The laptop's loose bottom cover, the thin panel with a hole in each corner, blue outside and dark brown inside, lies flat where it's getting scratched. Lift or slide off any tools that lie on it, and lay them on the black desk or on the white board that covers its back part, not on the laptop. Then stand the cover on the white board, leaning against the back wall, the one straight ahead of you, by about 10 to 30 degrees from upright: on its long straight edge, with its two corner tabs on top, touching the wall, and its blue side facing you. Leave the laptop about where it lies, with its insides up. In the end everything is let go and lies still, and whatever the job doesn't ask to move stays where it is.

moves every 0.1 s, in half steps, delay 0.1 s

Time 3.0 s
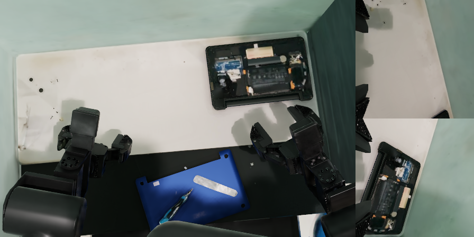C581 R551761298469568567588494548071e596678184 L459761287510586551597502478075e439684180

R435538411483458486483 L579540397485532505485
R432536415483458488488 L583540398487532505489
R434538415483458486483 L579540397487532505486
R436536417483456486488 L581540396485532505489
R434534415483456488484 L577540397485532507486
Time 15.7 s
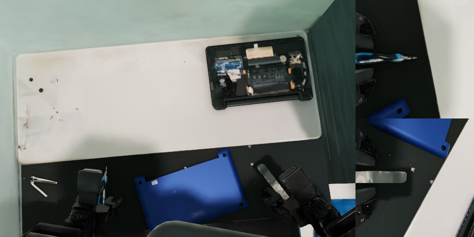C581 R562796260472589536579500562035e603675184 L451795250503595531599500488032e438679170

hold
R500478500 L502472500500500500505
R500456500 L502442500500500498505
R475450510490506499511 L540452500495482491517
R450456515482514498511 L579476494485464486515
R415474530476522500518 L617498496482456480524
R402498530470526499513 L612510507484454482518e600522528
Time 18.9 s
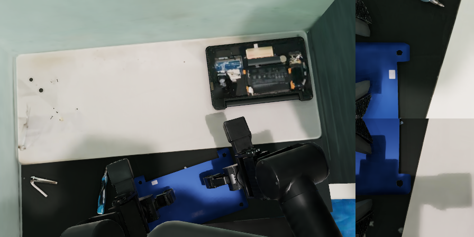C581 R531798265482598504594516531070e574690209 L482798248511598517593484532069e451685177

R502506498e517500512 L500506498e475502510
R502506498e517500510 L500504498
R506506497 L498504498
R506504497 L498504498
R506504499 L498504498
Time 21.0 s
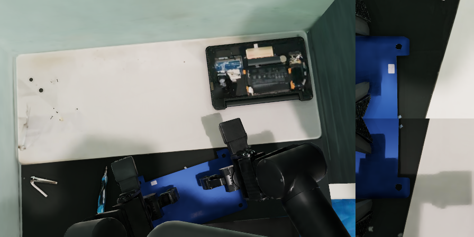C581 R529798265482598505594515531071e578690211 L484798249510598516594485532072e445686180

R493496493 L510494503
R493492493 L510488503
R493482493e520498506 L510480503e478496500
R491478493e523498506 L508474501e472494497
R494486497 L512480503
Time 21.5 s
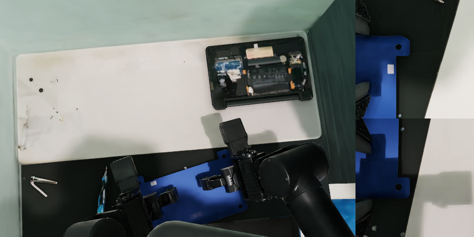C581 R529796264483598504594515531071e580690211 L483796249510598516593486532072e443685180

R494494497 L512490503
R493500493 L512496499
R493500491 L510496499
R493500491 L510496499
R493500493 L510496499
R493500491 L510496499
R493500493 L510496501
R493500493 L510498501
R493500491 L508498501
R493500491 L508498501
R493500493 L508498501
R493500493 L508498501
R493500491 L508498501
R493500493 L508498501
R491500493 L506498501
R491500493 L506498501
R491500491 L506498503
R491500491 L504500502
R489500491
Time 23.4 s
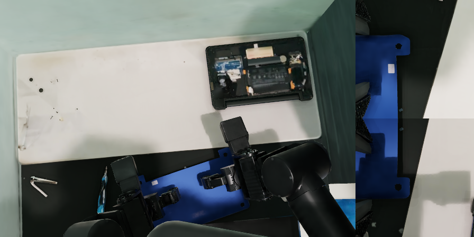C581 R530794265483598505594514531071e581690212 L485794249511598516593485532072e442685180

R489500491
R489500491
R488498495 L501498506502502500500
R486496501 L499496512
R484488515501502506500 L495490530506504503500
R481484524505504507500e515498512 L492484543508504503500
R476478538509506509500e519498514 L486478557512506503500e475504530
R473476546511504509500 L483474567514508503500e471504533
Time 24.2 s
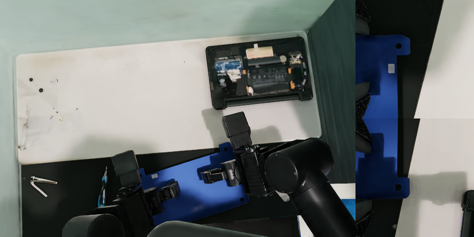C581 R529792270482598508594515529071e583689213 L484792255510598520594484529072e441685182

R468470555515506510500 L478472580516508506500
R466466563517508512500 L477468588520508506500
R463462573519508512500 L474464598523510506500
R458462578521508512500e506498519 L472464602523510506500
R453460584525508513500e506498521 L467464609527510507500
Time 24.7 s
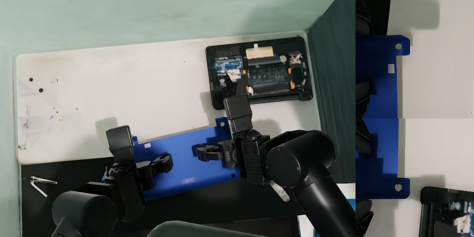C581 R524785287477594524595517525072e583689216 L478785275508594534597485519072e435686190

R454464580527504513500 L465464609530510505500
R448468577527504513500 L461468605527510507500
R448468579527504511500 L461470607527510507500
R446470579527504511500 L459472604530508505500
R444472577525502511500e482500536 L458474600530506505500
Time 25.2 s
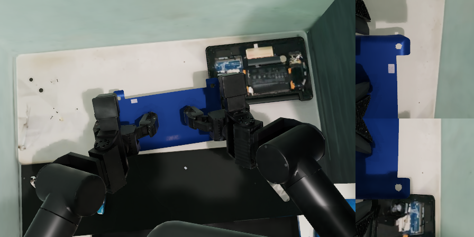C581 R516777311473583549596518523072e582689220 L469777303508582556599486507072e430686200

R444476573523500508500e484498541 L461478591526506505500
R449478571525498507500 L465478587526506505500
R449480563523498508500 L466482579524504504500e511504527
R452484554519498508500 L469486569522504504500e516506526
R457486548518498506500 L474488560518502502500
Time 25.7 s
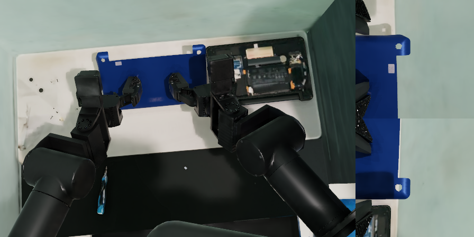C581 R507771330470568567595518524072e576689228 L460771325509567574599488499072e429686208

R460486540516496504500e482492540 L475488554516500502500
R465490529512496503500e492492539 L480490540512500501500
R472492523510496503500 L487492531510500501500
R478496518506496503500 L493496527
R480498518 L495500526
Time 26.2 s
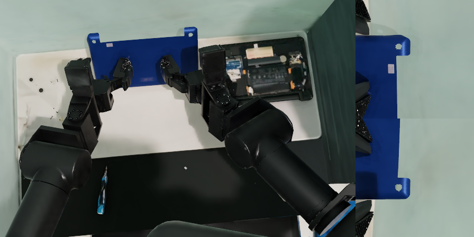C581 R502769340469559574595517526072e572688236 L455769336508558581599489497072e432686213

R482500518 L497502526
R482504518e490488535 L498508522
R484508517e490488537 L500512518
R486508515 L504514517
R485510511 L502514516
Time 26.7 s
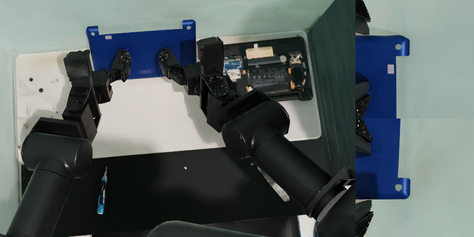C581 R502771345468559574595517527072e569686243 L454771341508558581599489498072e435686219

R483510510 L500512516
R483506510 L500510516
R485506511 L503508514
R485504509e486488523 L503508510
R487504505e490490521 L503504510
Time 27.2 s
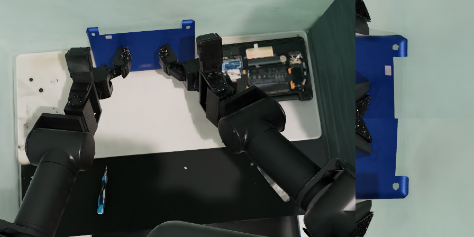C581 R501774348468559575595518526072e563684246 L454775344508558581599489498072e437686224

R488504499 L505502507e494494516
R488504497 L504502504e493494513
R486502495
R486500495
R486498495
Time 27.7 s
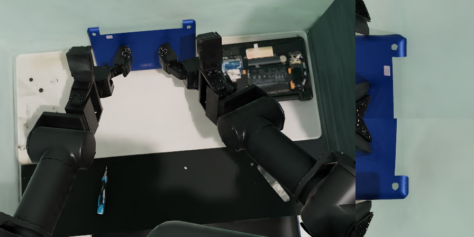C581 R501775349468558575595517527073e562682249 L454775345508558581599489498072e437685226

R486498495
R486498495
R486498495
R486498495
R486498495
R486498495
R486498495
R486498495
R486498495
R486498495
R486494497 L500496502
R486490499 L500492504
R486488503 L499490510
R485488507 L499490514
R485492509 L498492516
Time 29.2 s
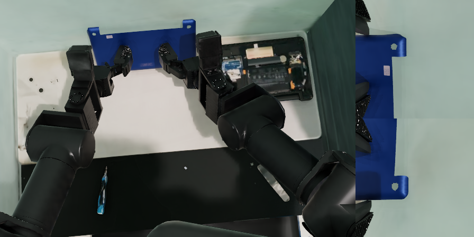C581 R501775350468559574595517527073e562682249 L454775345509559581599489497073e437685226

R485494509 L498494516
R485496507 L499496514
R485496505e492492515 L499498512
R488496503e495492514 L499500512
R486498499 L499500510
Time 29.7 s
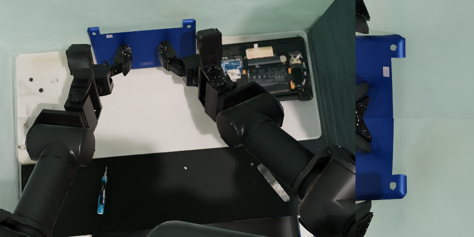C581 R501776351468559574595518526073e561681251 L454776346509558581599489497075e437685227

R488496499 L499500510e497494514
R488496499 L501498510e497494514
R488496499 L501498510
R488496499 L501498510
R488496499 L499498510
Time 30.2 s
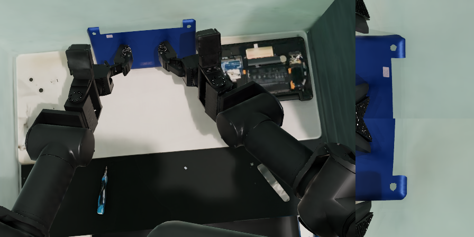C581 R501776351468559574595517527073e560681252 L454776346509558581599489497076e437684228

R488496499 L499498510
R488496499 L501498510
R488496499 L501498510
R488496499 L499498510
R488496499 L499498510
R488496499 L501498508
R488496499 L499498508
R488496499 L499498510
R488492499 L501494508
R488488499 L501492508
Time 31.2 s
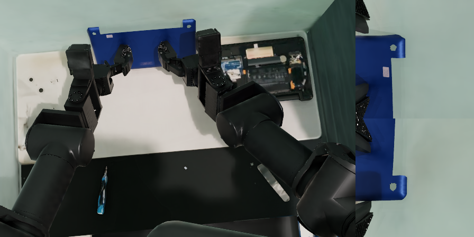C581 R501776351468559574595517527073e560681252 L454776346509558581599489497076e436684228

R488484499 L499488508
R486484499 L499486508
R484486498 L497488508
R484490498 L497490508
R484492498 L495492508
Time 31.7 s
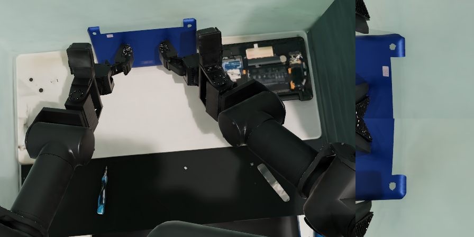C581 R501774351469559574595517527072e563681252 L455775346509559581599489497075e436684228

R484494496 L495492508
R484494496 L495492508
R484494496 L495492508
R484494496 L495492508
R484494496 L495492508
R484494496 L495492508
R484494496 L495492508
R484494496 L495492508
R484494496 L495492508
R484494496 L495492508
R492498497 L496494502
R500502498 L496498496
R507500495 L491498493
R513500493 L487496491
R515496487 L480494482
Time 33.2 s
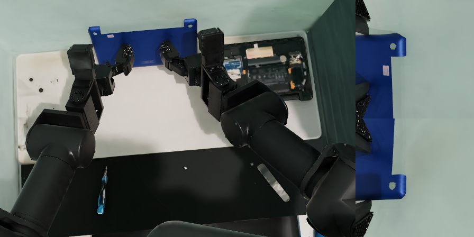C581 R502774351467558574594518528072e564681251 L456774346510558581599488497073e435685226

R516492480 L474496475
R507500467500504496500 L481504464497494506500
R494510455499508494500e512508481 L490512457497490510500
R484516438499510492500e498512476 L508518442499486512500
R483516430501512488500 L517522431499486512500
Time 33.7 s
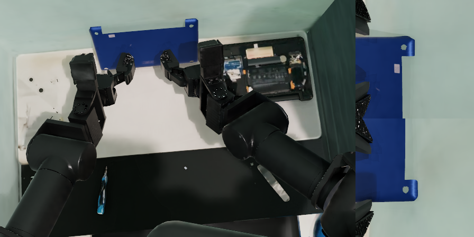C581 R502774343471559575596515524071e569684247 L456774339505558581600491500072e433686220

R483518432501510490500 L521524434497488510500
R484514442501508494500 L509520447497488510500
R501510472500506496500 L497510472499494506500
R503506490 L489504489
R508500503 L478502500
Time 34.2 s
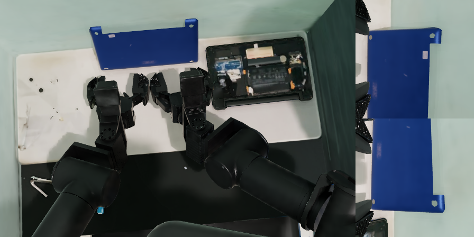C581 R498777330480561577598510518071e567686240 L463777327497559581600496507072e437688212

R510500503 L480502500
R510500503 L478502500499496506500
R510500503 L478502500499496506500
R510502503 L482502500
R512502503 L482502500
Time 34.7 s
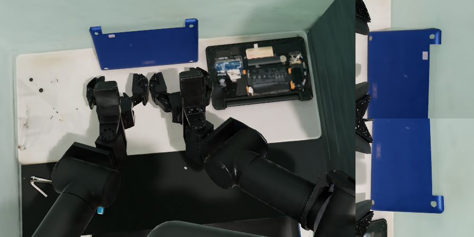C581 R498777330480561577598510518071e567686240 L463777327496559581600496508072e437688212

R512502503 L480502500
R512502503 L478502500
R512502503 L478502500
R512502503 L482500500
R508502503 L488500501
